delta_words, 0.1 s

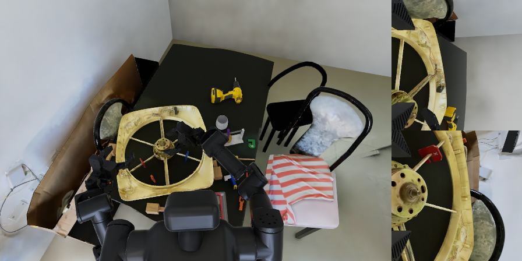R -203 1079 658, -87 49 7, 9 3 100, 108. L -375 965 571, 25 27 93, 97 -2 -25, 108. Camera 1185, -1 82 57, 100 2 0

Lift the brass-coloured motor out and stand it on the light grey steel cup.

R left 8 down 2 tipaway 0
